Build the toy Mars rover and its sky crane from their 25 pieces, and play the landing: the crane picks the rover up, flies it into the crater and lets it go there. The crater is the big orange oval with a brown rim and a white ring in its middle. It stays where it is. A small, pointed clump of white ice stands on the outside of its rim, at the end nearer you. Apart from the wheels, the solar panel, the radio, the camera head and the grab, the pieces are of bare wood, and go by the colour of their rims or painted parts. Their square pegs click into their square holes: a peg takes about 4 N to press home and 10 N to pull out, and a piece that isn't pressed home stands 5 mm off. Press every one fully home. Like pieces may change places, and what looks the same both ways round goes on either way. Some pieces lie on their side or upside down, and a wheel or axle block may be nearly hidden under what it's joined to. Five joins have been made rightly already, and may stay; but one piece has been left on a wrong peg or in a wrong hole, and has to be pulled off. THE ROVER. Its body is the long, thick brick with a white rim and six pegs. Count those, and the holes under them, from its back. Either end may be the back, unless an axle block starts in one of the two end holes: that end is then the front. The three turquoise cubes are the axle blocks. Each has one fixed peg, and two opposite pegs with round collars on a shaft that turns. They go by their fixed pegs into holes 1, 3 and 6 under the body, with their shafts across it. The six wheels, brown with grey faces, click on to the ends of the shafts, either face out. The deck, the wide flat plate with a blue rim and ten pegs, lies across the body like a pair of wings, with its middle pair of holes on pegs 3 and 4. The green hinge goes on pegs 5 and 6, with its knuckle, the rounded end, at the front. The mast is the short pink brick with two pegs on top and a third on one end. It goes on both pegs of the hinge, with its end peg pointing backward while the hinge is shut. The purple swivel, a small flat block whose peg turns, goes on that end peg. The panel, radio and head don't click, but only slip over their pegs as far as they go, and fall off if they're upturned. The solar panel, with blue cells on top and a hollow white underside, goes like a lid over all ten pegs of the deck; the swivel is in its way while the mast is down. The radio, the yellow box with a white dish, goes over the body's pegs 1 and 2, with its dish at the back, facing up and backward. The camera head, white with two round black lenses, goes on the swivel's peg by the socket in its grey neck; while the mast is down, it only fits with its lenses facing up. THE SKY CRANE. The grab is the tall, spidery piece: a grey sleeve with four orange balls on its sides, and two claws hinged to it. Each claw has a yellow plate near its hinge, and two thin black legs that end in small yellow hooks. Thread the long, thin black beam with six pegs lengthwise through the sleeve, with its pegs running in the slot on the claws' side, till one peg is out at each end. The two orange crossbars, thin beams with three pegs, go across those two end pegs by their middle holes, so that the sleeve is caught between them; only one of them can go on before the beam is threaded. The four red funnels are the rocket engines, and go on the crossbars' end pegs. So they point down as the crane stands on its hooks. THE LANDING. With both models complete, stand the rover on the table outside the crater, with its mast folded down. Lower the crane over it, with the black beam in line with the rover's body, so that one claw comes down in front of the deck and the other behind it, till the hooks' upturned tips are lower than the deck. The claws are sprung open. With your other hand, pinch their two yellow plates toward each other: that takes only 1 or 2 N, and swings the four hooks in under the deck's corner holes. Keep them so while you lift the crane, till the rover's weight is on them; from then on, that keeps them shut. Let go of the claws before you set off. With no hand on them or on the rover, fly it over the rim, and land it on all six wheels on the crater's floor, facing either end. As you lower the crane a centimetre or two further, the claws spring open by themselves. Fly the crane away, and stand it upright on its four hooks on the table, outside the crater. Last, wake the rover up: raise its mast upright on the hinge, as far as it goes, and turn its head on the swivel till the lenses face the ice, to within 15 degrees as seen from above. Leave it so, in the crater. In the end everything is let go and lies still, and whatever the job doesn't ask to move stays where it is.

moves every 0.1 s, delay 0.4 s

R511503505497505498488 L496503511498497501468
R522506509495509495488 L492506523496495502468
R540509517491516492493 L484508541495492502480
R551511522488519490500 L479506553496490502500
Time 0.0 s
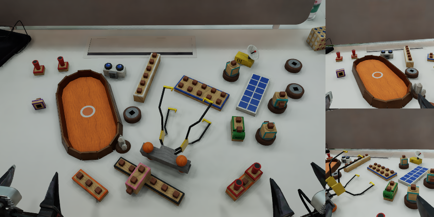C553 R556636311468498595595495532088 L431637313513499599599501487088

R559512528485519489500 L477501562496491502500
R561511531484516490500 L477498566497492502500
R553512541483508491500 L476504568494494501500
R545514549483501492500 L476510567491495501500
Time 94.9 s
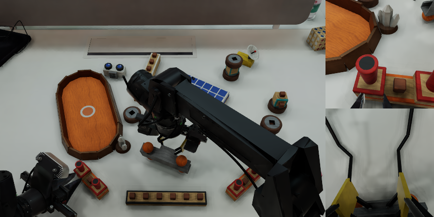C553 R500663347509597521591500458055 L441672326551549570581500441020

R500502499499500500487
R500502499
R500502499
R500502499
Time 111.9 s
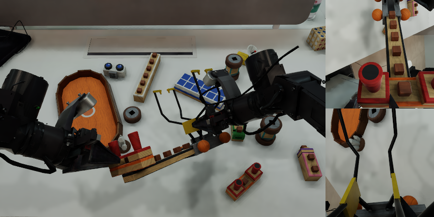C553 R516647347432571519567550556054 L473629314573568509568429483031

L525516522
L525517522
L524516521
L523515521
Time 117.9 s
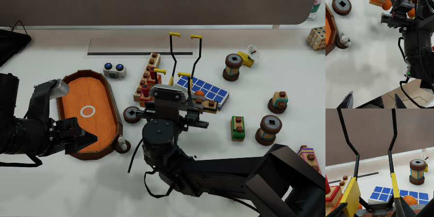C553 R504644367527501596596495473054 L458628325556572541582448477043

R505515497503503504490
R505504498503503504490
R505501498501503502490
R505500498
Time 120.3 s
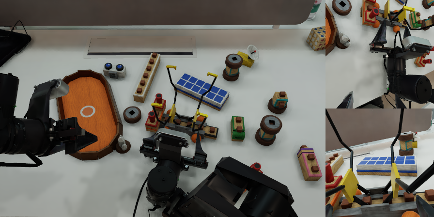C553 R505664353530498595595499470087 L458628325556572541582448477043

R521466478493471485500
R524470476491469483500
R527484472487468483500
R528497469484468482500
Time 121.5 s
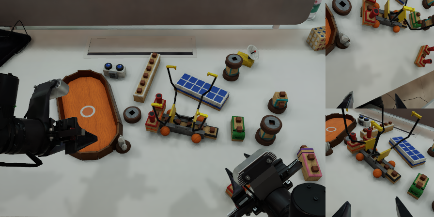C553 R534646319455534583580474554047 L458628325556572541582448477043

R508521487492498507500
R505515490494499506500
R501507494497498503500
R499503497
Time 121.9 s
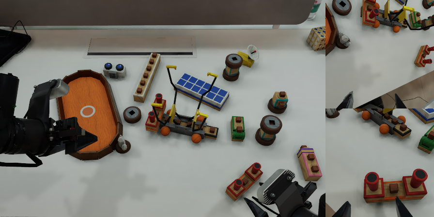C553 R544662311449549571577491563047 L458628325556572541582448477043

R497501498
R497501498
R498501498
R498501499
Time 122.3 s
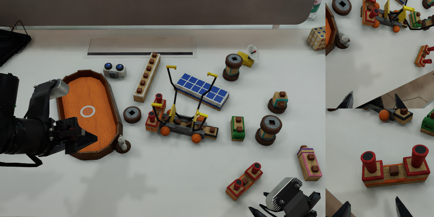C553 R546666308446550568578498563047 L458628325556572541582448477043

R498501499
R499501499
hold
hold
hold
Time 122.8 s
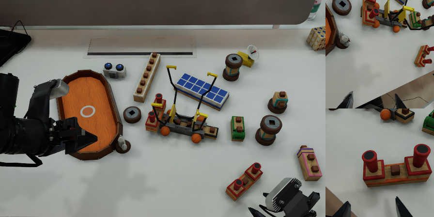C553 R546666308446550567577498564047 L458628325556572541582448477043

hold
R496504505
R493508510499501501500
R492507514
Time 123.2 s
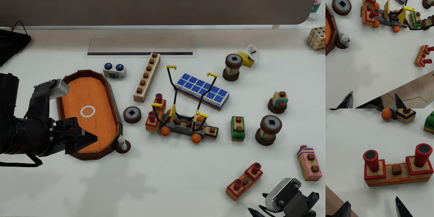C553 R546666307445550567577499564047 L458628325556572541582448477043

R493505516502502500500
R493504515503502500500
R494503514503502500500
R495501513503502500500
R496501511502502500500
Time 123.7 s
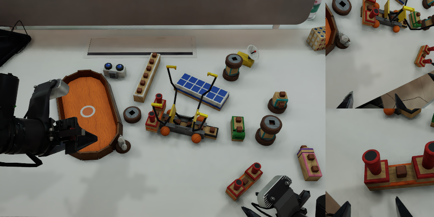C553 R542671310444552565576501565047 L458628325556572541582448477043

R496500510502502500500
R497500509
R499499506
R501497504
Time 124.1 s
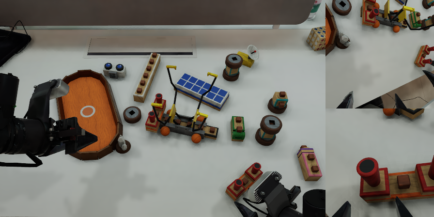C553 R540673314445552565576501565047 L458628325556572541582448477043

R501497503502501501472
R501498503502501500472
R501498502501501500484
R501498501501501500489
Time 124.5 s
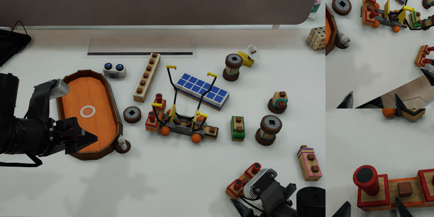C553 R539674315445552566577500564047 L458628325556572541582448477043

R501499501501501500489
R501500501500501500489
hold
hold
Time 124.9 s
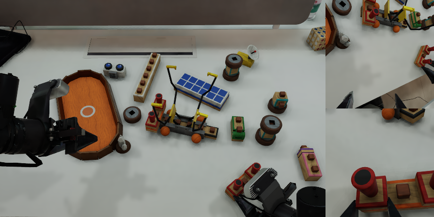C553 R539673316445551566577500564031 L458628325556572541582448477043

hold
hold
R500488500
R500477500
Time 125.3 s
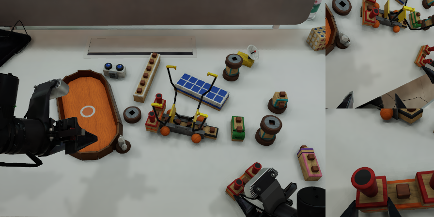C553 R539673316446551567577500563031 L458628325556572541582448477043

R499475504502497496490
R498481507503495492490
R495489519509489485490
R492494531514484479490
R487495546515475477490
R483491558514468477490
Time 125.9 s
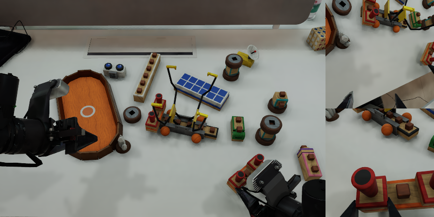C553 R538664318445549568577496564031 L458628325556572541582448477043

R483492551503469489490
R484497537491473500490
R487501523481480511490
R489500516476485517490
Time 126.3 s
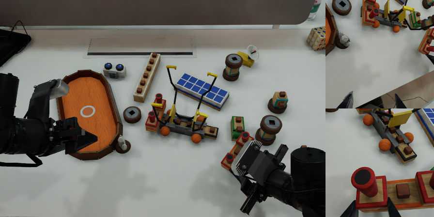C553 R535662332443553563557470577031 L458628325556572541582448477043

R491503508479489516490
R492506503484492514490
R494511498491495509490
R496512496496497505490
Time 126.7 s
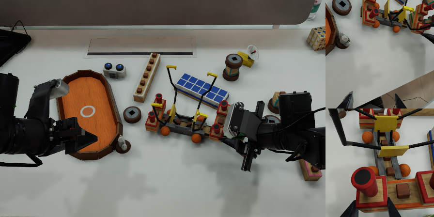C553 R530660349428557539533479592031 L458628325556572541582448477043

R497506496499498503490
R498501496499498502490
R498497496499498502490
R498497496499498503490
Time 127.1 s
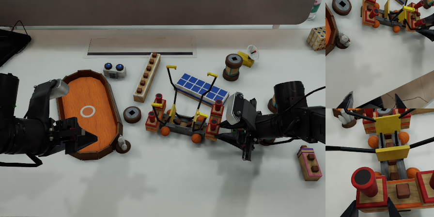C553 R528664352419552525528499596031 L458628325556572541582448477043

R498498496499498503490
R497497496499498502490
R498499497
R499499498
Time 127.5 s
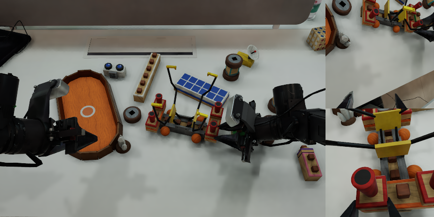C553 R528665352418552525528499596031 L458628325556572541582448477043

hold
hold
hold
hold
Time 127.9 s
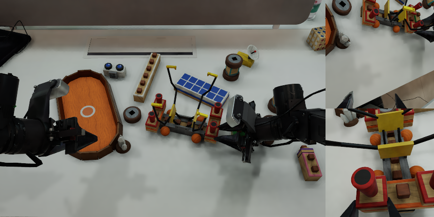C553 R528665351417551523527500596031 L458628325556572541582448477043

R501501501
R502502501499501500490
R501503500
R501504500
R501504500
R501505500
R501506500
R501507500
R501505500
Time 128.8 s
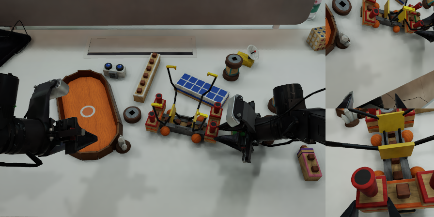C553 R528665351417551523527500596031 L458628325556572541582448477043

R501503500
R501502500
R501502500
R501502500
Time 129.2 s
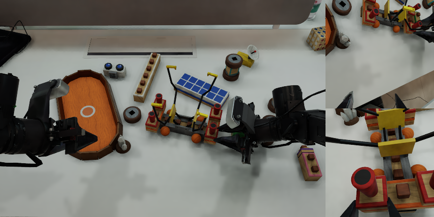C553 R528666351417551523527500596031 L458628325556572541582448477043

R501502500
R501502500
R501502500
hold
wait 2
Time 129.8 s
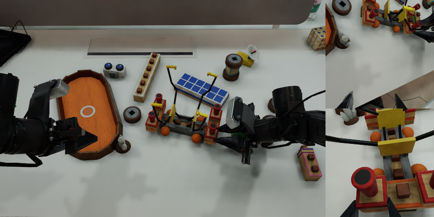C553 R528667351417551523527500596031 L458628325556572541582448477043

hold
R503512498495504498490
R505523496490507495490
R507527495487508493490
R509531494485509491490
R510529495487508491490
R510527495489507491490
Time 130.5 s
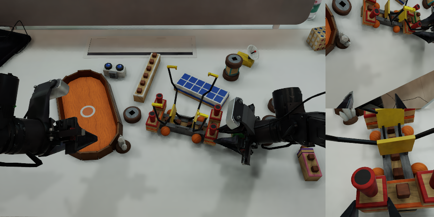C553 R528668351417551524529503596031 L458628325556572541582448477043

R511527495490507490490
R510528495490507490490
R506517497497503493490
R503506500504499495490
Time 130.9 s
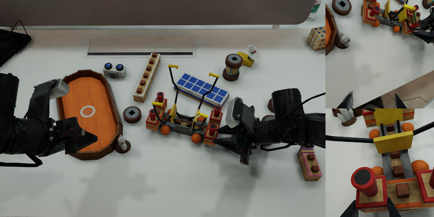C553 R528668351417550523530507595031 L458628325556572541582448477043

R501503500506498496490
R499500501506497498490
R499501501504499498490
hold
hold
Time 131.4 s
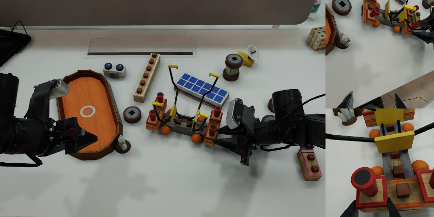C553 R528668351417550524529503596031 L458628325556572541582448477043

hold
hold
R500500501501500499514
R501500501501500499507
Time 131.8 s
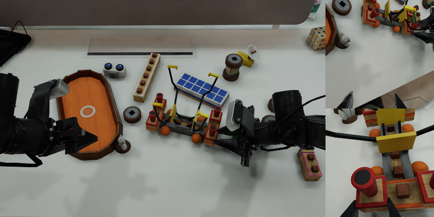C553 R528669351417550524528500596031 L458628325556572541582448477043

hold
hold
R500487500
R500476500
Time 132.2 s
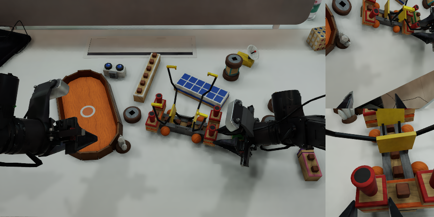C553 R528669351417550524528500596036 L458628325556572541582448477043

R500467497501501499540
R500467494501503496540
R500481486502507491537
R500493479503511487517
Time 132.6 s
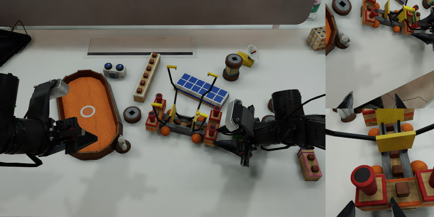C553 R528666352418551525528499596038 L458628325556572541582448477043

R501502470509517483507
R501504466514522481500
R497500474521526485500
R493497485525528490500
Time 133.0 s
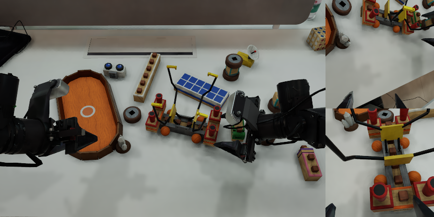C553 R528658346425558532534492594086 L458628325556572541582448477043

R489494496528530500500
R486491502530532508500
R484489508529533518500
R483487510528534525500
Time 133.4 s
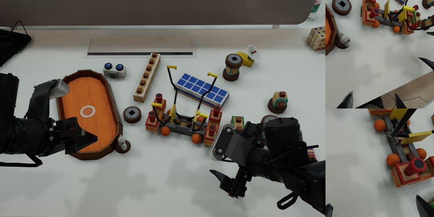C553 R526660333448563558549466580087 L458628325556572541582448477043

R479488517526534531500
R474490521524535534500
R475493523520532533500
R478498521516530530500
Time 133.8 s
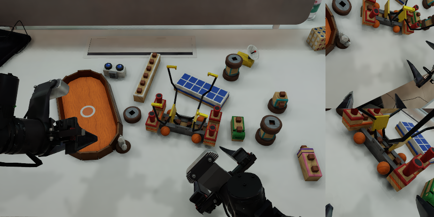C553 R518663332475532591578450539087 L458628325556572541582448477043

R484502517511525524500
R488504512508521520500
R493503508506515514500
R495503506504511510500
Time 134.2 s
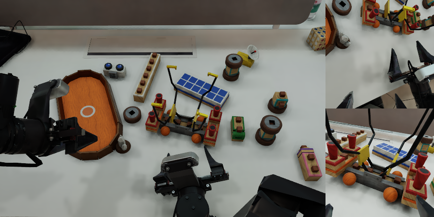C553 R507662339502507600597474499087 L458628325556572541582448477043

R499502503502506506500
R500501501501503503500
hold
hold
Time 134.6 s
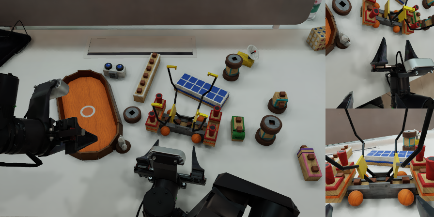C553 R502663344525500597597496475087 L458628325556572541582448477043

hold
hold
R504501511
R507500522
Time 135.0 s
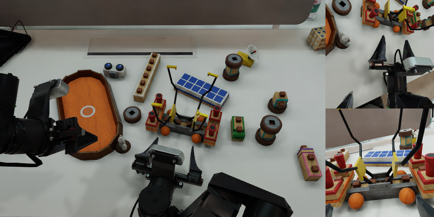C553 R502663344529500596596500471087 L458628325556572541582448477043

R511500533
R512500537500499499500
R509501533
R507501528
R504501520
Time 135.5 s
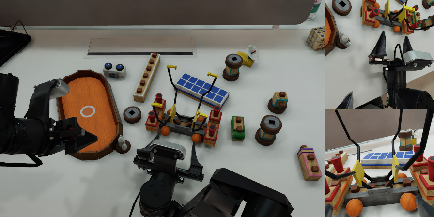C553 R504663351530499595595501470087 L458628325556572541582448477043

R502501515
R501501508
R500501504
R500501501500499500460
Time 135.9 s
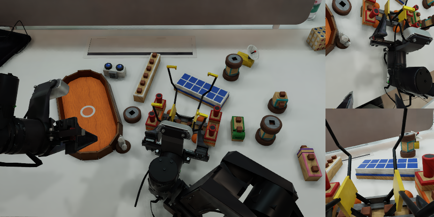C553 R507663361530499595595501470087 L458628325556572541582448477043

R499501501500499500460
R499501501500499500466
R500501501499499499485
R500501501499499499487
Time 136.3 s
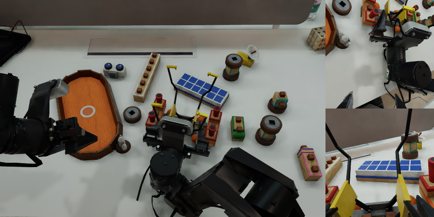C553 R507664363529499596596500471074 L458628325556572541582448477043

R499502501499499499487
R499501501499499499487
hold
hold
